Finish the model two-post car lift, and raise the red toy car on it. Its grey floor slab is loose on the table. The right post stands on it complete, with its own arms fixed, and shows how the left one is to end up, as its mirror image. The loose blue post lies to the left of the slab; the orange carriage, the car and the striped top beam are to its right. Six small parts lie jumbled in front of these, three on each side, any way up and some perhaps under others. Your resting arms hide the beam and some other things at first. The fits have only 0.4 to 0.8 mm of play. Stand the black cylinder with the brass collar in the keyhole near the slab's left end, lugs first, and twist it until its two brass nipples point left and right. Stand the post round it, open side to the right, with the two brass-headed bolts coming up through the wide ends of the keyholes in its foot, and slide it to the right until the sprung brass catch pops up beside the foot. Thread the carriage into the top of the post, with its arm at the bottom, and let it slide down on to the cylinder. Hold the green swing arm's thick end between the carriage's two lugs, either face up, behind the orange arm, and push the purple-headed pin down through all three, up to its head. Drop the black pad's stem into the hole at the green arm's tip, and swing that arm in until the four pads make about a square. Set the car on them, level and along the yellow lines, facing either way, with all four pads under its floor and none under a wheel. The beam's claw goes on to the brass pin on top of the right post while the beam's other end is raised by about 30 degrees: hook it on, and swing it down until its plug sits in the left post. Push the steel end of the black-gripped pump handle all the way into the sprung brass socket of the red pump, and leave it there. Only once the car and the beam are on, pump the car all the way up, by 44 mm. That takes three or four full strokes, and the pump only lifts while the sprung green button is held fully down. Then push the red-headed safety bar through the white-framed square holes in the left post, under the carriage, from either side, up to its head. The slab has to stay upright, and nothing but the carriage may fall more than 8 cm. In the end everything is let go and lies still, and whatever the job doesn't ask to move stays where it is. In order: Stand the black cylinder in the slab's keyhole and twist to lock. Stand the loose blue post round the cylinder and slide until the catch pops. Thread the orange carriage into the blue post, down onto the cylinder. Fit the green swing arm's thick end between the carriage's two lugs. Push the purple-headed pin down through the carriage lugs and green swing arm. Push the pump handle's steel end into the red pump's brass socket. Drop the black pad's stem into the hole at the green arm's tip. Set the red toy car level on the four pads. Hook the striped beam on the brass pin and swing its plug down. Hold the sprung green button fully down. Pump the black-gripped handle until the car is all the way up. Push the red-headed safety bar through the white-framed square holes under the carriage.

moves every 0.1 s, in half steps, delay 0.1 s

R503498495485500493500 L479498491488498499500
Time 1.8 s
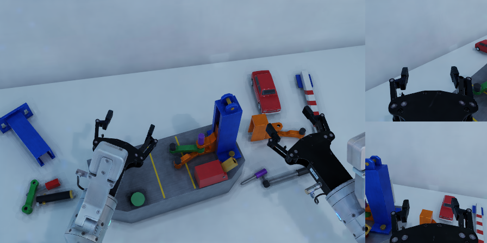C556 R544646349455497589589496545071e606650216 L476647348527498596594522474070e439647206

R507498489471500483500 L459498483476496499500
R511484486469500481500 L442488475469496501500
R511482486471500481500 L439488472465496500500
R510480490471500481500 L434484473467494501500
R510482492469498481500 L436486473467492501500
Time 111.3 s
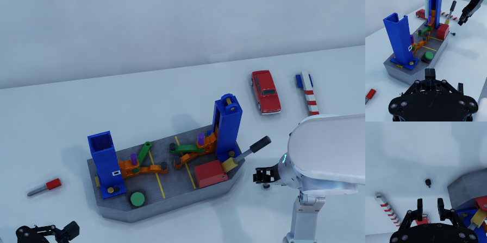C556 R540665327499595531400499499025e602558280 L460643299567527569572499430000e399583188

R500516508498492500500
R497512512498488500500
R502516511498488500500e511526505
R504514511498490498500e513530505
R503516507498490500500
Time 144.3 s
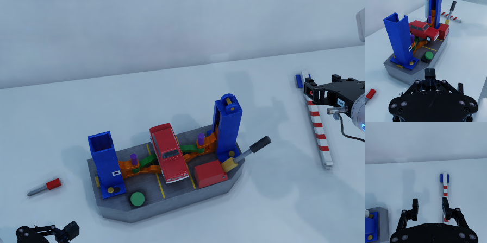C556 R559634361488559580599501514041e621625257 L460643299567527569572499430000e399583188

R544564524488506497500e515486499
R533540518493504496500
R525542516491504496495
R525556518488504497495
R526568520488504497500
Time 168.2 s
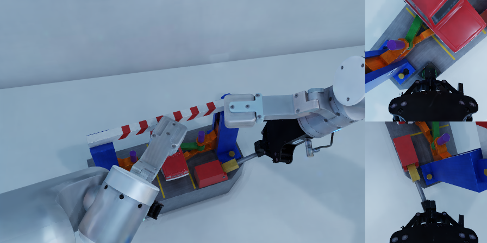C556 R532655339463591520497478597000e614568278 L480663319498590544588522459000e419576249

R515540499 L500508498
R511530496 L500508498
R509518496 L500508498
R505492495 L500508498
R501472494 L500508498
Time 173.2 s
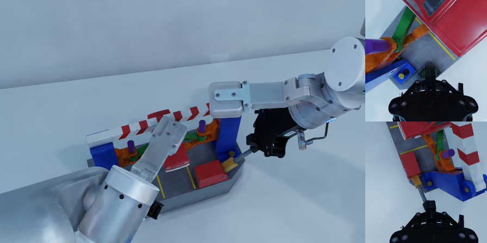C556 R527645336464591519497479598000e614567278 L480663319498590544588522459000e419575248

L500508498
L500508498
L500508498
L500508498
L500508498
L500508498
L500508498
L500508498
R486484497500500500514 L505488489
R473466492500500500510 L507466479
R499448477500500500540 L509436477
R540442466502500500539 L506420481
R557454474502500502540 L500416492502500500514
R551470481502500500532 L490420498502500500506
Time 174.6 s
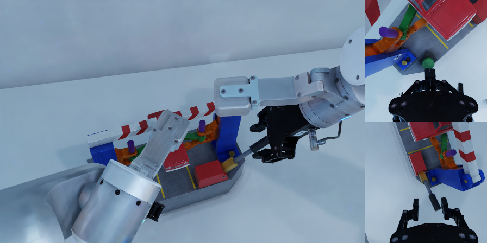C556 R531635330464592519497479598050e618564275 L480650314497591542589522459001e417570245

R547482484500500500520 L487420503502500498505e487472475
R531488489500500500509 L491442502e492480482
R515494497 L478452507
L463452510500502502505
L453440518500500500505
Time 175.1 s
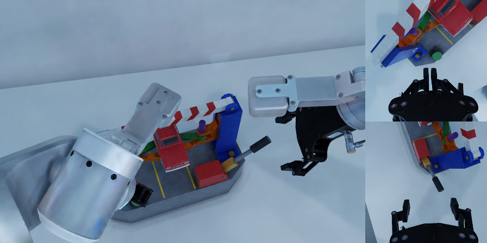C556 R537632328464592519497479598069e625563270 L475636315497590543588522458004e415564240

L470458514
L459478517495506503506e499478485
L446490523488518508505e499488494
L427486533488518510500
L457492519491508504500
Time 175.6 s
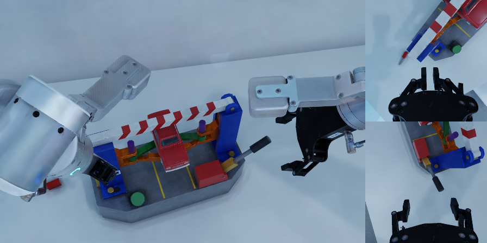C556 R537632328465592519497479598069e625563270 L463630320499593537583522448011e414560237

L457506519490510506505
L452520524488518506505
L436528529486518507500
L457522517488510506500e522472511
L466532515489512504506e531466517
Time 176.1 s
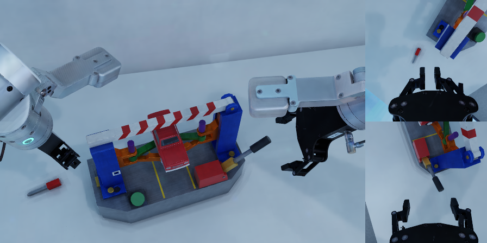C556 R537632328465592519497479598069e625563270 L451635325498596528575520437015e417556239

L461538520488518506506
L448550523486518507500
L468536515490512506500
L475544511491514504505
L478556514489520504505
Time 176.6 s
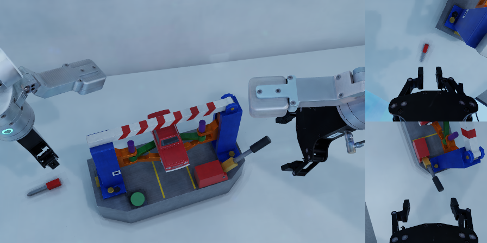C556 R537632328465592519497479598069e625563270 L443644330499598520564516425022e423555245

L469570511485520505500e512552540
L480550508489514504500e500552527
L493556505490512498500
L493560505488514499500
L491562502487514501500
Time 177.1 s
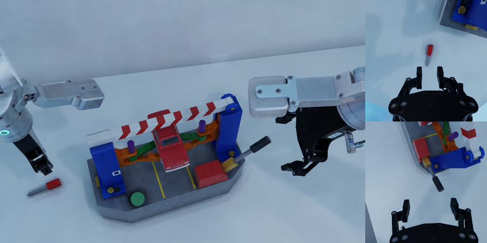C556 R537632328465592519497479598069e625563270 L437657332499599510553509416025e425563251

L495550503491514502500e511546523
L496536501494510501500e503542513
L504532499495506497500
L500526500494506499500
L504522501494508501500
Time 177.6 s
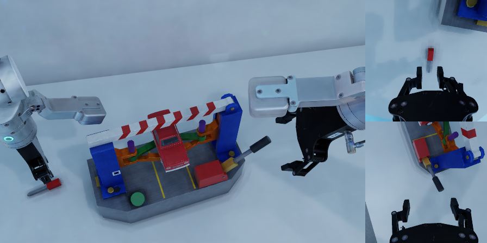C556 R537632328465592519497479598069e625563270 L436666333499600505546505411025e427571255

L504520501496506501500
L504518499e503520505
L502516498498504500500e501520504
L502518498497504497500
L500514498
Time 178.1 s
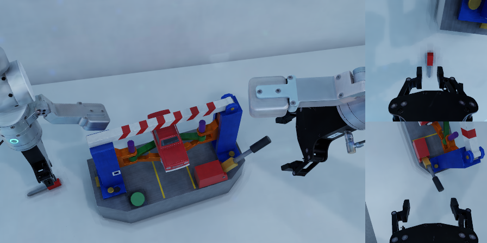C556 R537632328465592519497479598069e625563270 L435670333499600502542503409025e429574257

L504506499
L504502499
L504500501
L504500501
L504502499
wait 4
L502522500500502502505
L500544500500502502505
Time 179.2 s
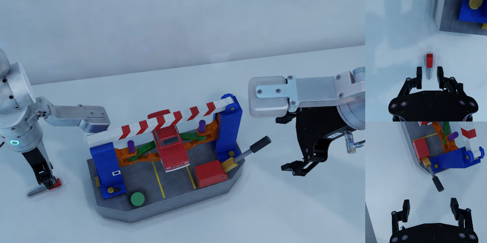C556 R537632328465592519497479598069e625563270 L436672333499600502541502409026e430576258

L500550498
L498542498
L500530500
L502522500
L502512500500500498486
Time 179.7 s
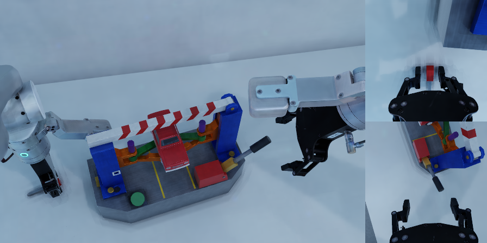C556 R537632328465592519497479598069e625563270 L436682332498600501541502409029e432581259

L502506500500500498486
L500504500500498500475
L498502502500498500483
L500500502500500500489
L500500500500500500489
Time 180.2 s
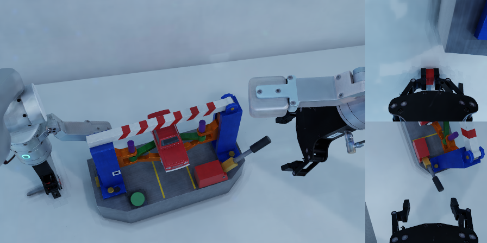C556 R537632328465592519497479598069e625563270 L436683333498600502541502409012e432582260

L500500500500500500489
L500480498
L501462494
L497446495
L495444497
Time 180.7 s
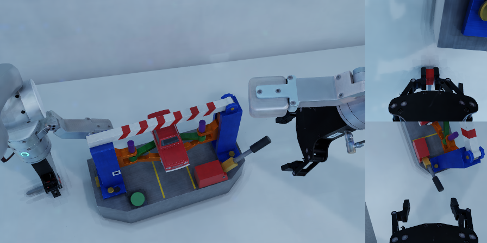C556 R537632328465592519497479598069e625563270 L437677331499600501540502409012e431579259

L494464499
L496484501
L496496499
L496498499
L496498501e495508497
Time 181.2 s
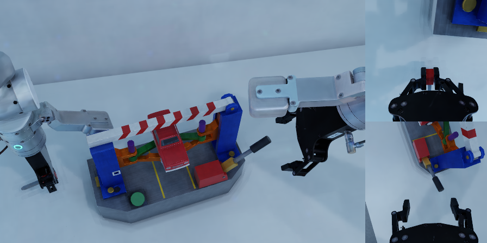C556 R537632328465592519497479598069e625563270 L437673331499600501540502409012e429576257

L494498501
hold
hold
hold
hold
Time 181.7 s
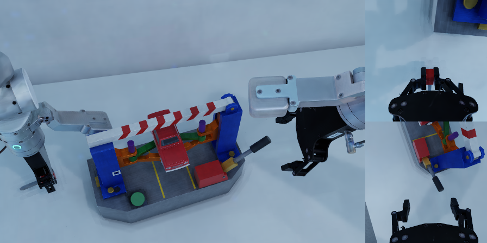C556 R537632328465592519497479598069e625563270 L436673331498600501541502409012e429576257

hold
hold
hold
L494486499
L488470497
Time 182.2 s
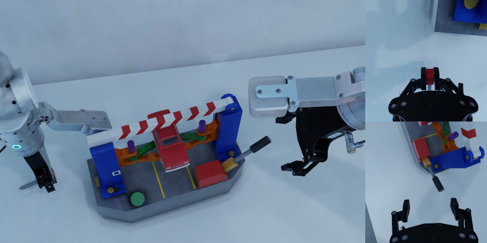C556 R537632328465592519497479598069e625563270 L436672331498600501541502409012e428575256

L479434493
L474410488
L478392481
L488386473
L511390461
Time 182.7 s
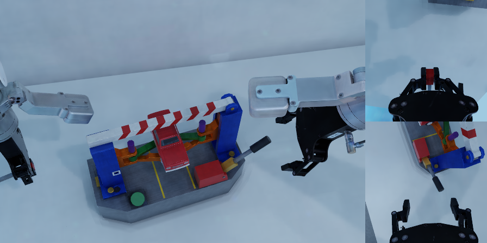C556 R537632328465592519497479598069e625563270 L432652326498600500541501409012e423565250

L529396455
L543422456
L546444461502504500490
L548462462
L543474471500520498490
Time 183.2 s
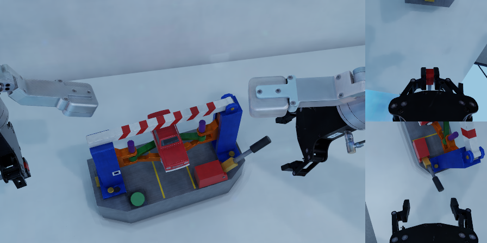C556 R537632328465592519497479598069e625563270 L439635317498600501541502409012e420554241

L538484478502534500490e505470485
L533492481502538500490e507472487
L535494481502540502490
L536500484502540502490
L536504484502540502490
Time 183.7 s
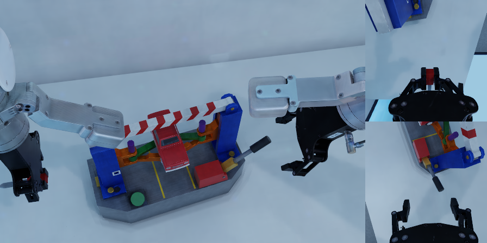C556 R537632328465592519497479598069e625563270 L449633311499600503513503401012e420549237

L538506486502538502490
L538508488502538502490
L537512490502540502490
L537516490502540502490
L537520490500538502490
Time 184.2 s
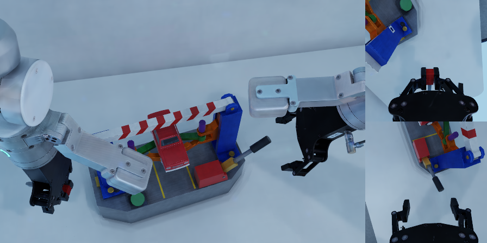C556 R537632328465592519497479598069e625563270 L457635308498600505479504402012e421548238

L537522492500538502490
L534526493502540502490
L534528493502540502490
L532530495500538502490e516498518
L531530499500538502490e518500520
